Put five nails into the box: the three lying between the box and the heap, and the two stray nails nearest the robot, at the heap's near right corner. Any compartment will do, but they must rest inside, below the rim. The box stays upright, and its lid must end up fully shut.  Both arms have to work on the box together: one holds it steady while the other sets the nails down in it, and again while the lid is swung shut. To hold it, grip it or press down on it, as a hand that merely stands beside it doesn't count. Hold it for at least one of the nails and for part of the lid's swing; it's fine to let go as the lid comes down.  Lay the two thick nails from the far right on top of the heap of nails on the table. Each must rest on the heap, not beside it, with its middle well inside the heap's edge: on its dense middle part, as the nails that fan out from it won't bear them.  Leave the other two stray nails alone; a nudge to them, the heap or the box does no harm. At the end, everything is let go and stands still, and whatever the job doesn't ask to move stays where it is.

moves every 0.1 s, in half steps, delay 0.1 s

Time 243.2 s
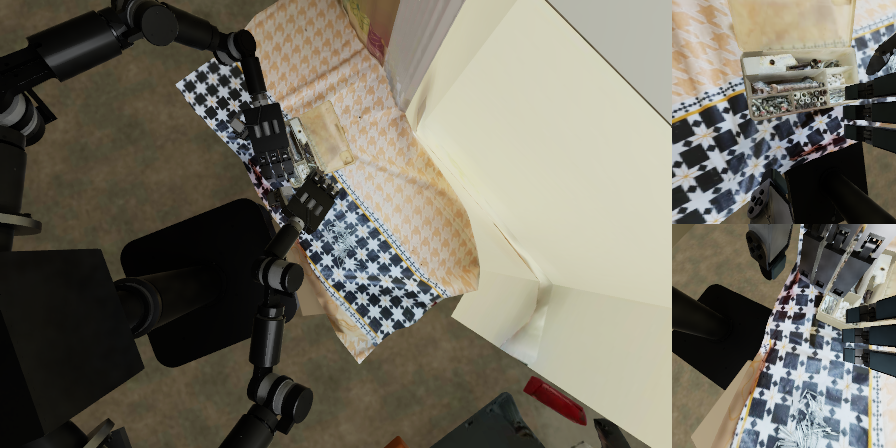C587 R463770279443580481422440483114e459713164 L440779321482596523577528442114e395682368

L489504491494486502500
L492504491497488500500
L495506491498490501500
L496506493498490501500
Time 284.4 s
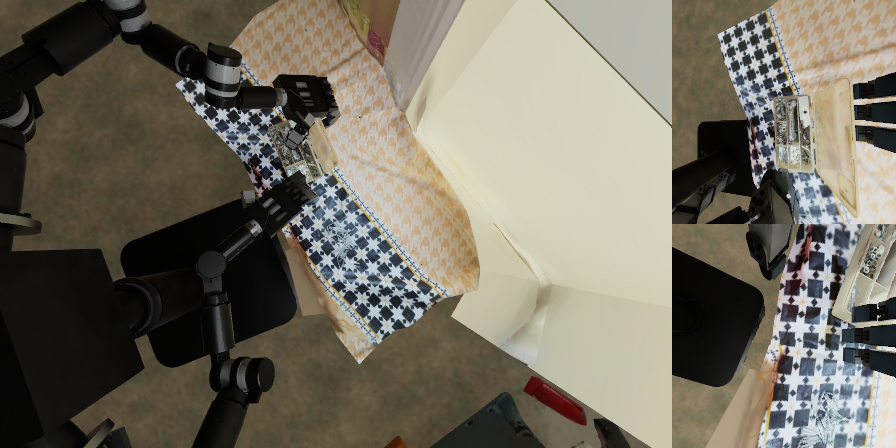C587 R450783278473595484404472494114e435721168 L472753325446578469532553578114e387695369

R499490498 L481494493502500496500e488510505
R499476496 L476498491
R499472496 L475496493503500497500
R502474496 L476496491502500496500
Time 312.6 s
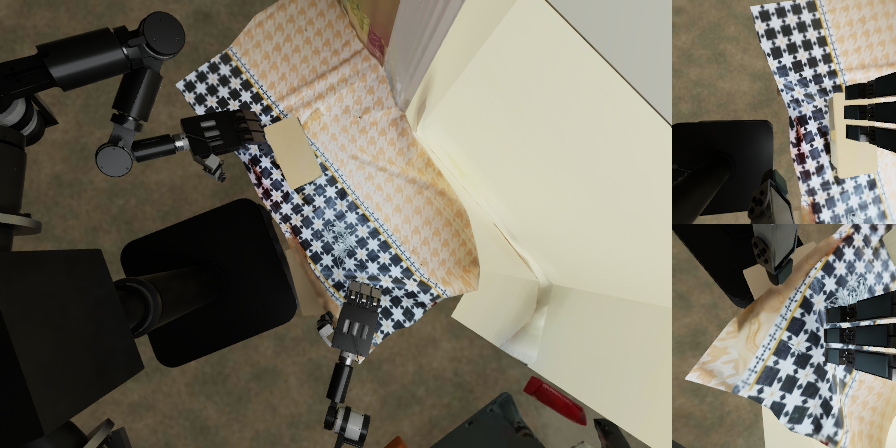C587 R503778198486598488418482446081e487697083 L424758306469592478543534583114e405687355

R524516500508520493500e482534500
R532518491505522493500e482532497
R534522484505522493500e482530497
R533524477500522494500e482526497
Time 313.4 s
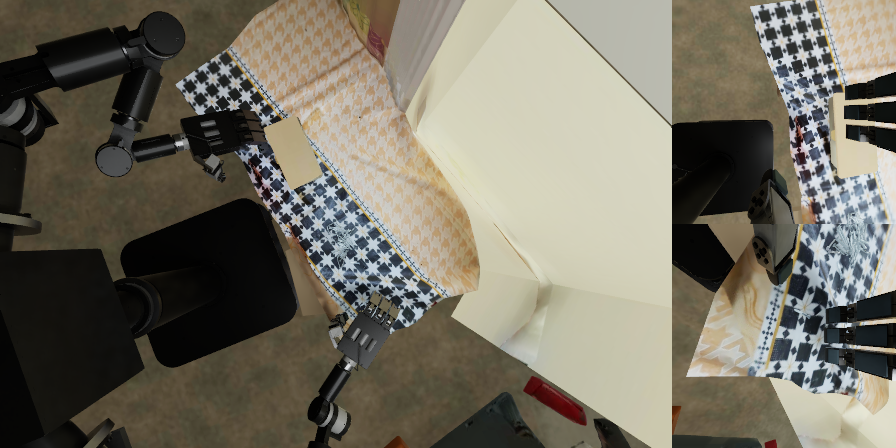C587 R517786192496600495404495472081e480708082 L424758306469592478543534583114e405687355

R502504496e497502500
hold
hold
hold
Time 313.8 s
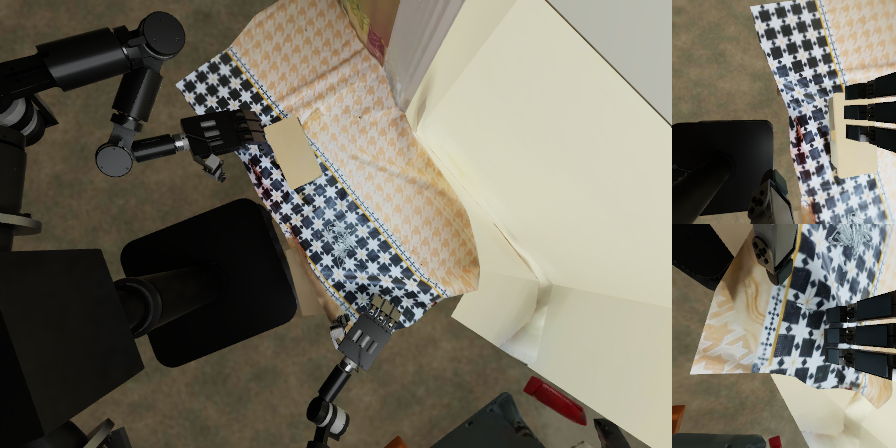C587 R518787191496600495404495474081e480708082 L424758306469592478543534583114e405687355

hold
R492508497500494500500
R485514489500488500500
R484516485497486500500
R487518485499486498500
R492512491499490498500
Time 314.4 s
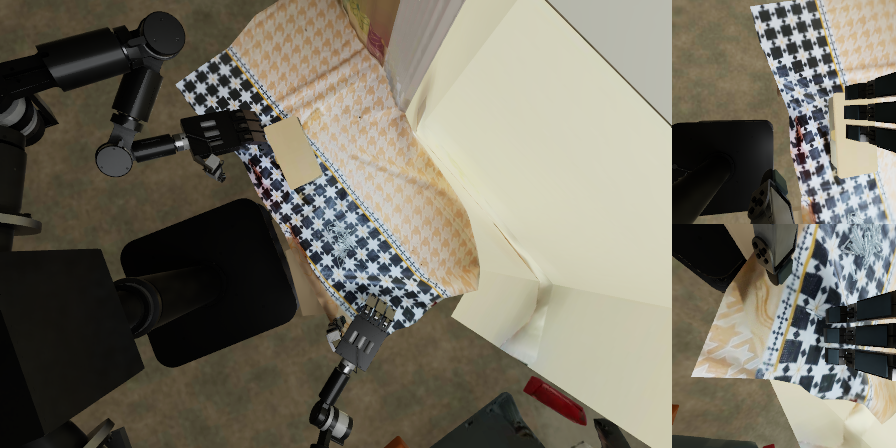C587 R514790189495600495406494466081e480707081 L424758306469592478543534583114e405687355

R492514497
R490522498
R490522498
R494510500
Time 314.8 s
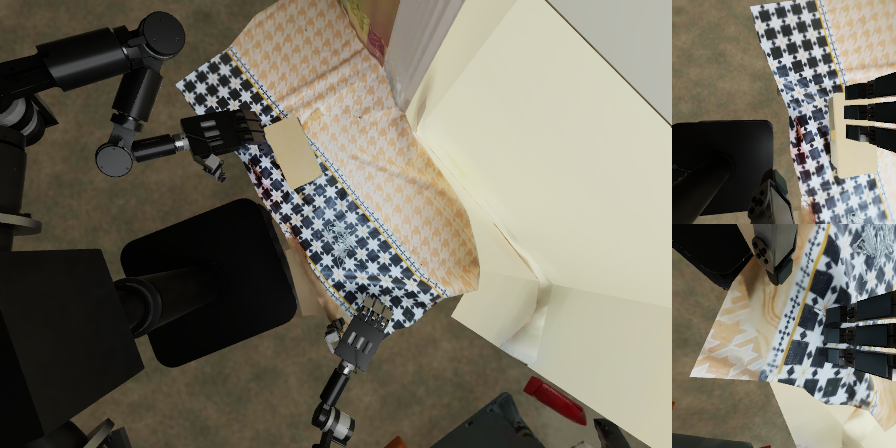C587 R513794188497600494407495463081e480707082 L424758306469592478543534583114e405687355

hold
R495502491501494502500
R493502483501490502500
R494500478499488498500
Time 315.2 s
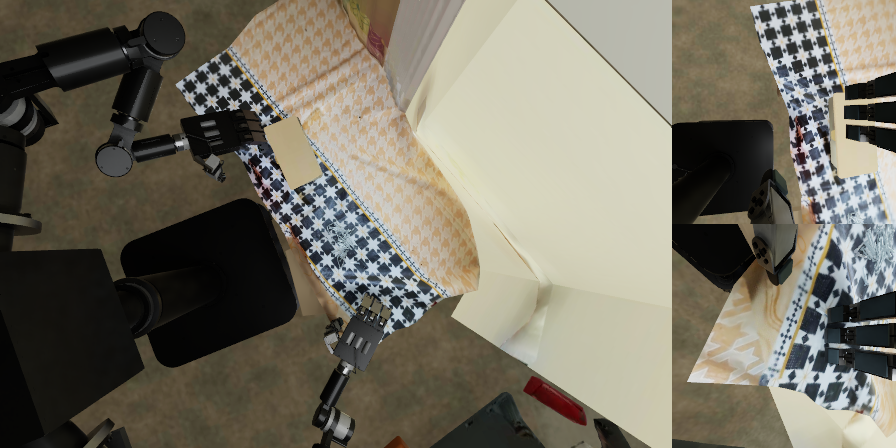C587 R511794187496600495409495459081e481707082 L424758306469592478543534583114e405687355

R496500477499486498500
R495502483499492498500
R495500488
R493500492
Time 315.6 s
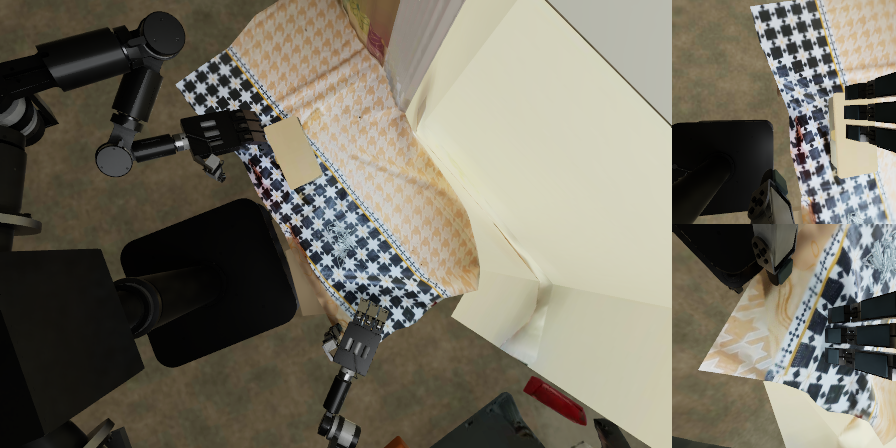C587 R510794183497600494411495454081e482704081 L424758306469592478543534583114e405687355

R495502494
R500496497
R506488500
R508478503
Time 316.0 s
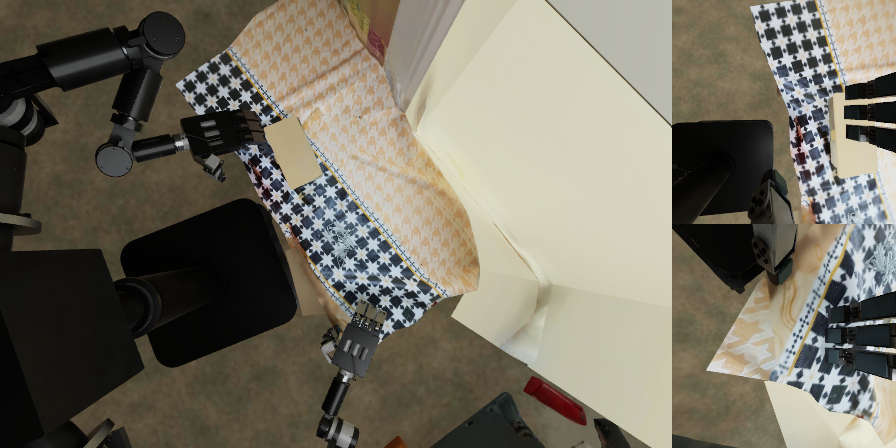C587 R510794182497600493411494454081e482703079 L424758306469592478543534583114e405687355

R508468503
R511466512500500500491
R513468523500500500491
R508480515
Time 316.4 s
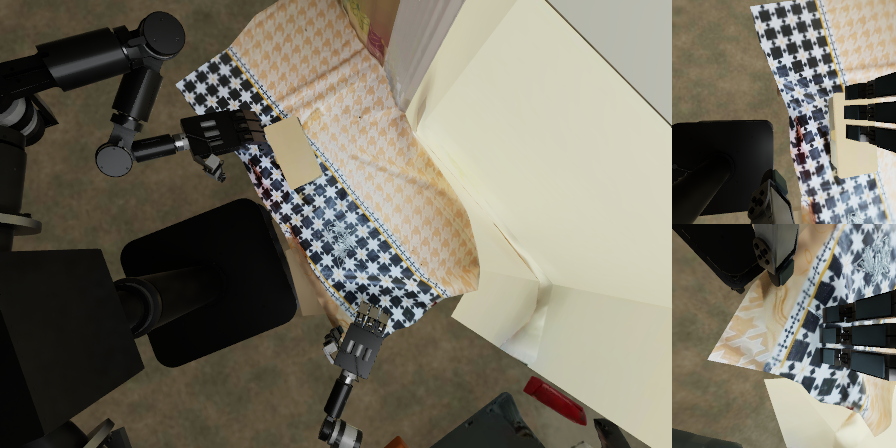C587 R511787185497600493412494454071e483700078 L424758306469592478543534583114e405687355

R503494503
hold
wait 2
R507508508509500498495
R512516514516500494495
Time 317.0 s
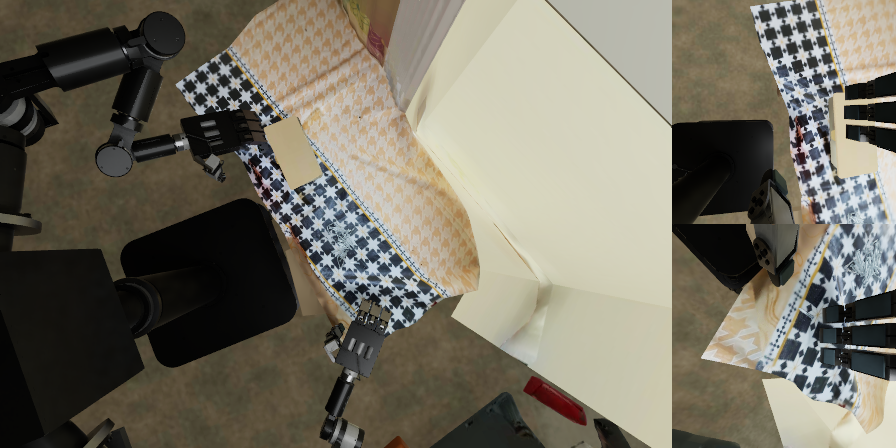C587 R513786185498600495411496454068e483700079 L424758306469592478543534583114e405687355

R509516516515500492500
R502510511507498496500
R505508509507498496495
R509510511512500495495
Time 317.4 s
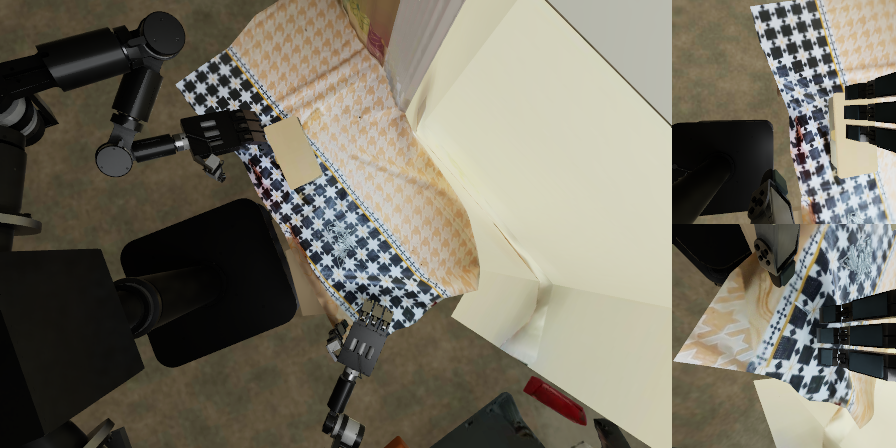C587 R516789188502600504411504454059e482707084 L424758306469592478543534583114e405687355

R505512512512500495500
R505512512510500496500
R504508507507500496500
R504506507507500496496
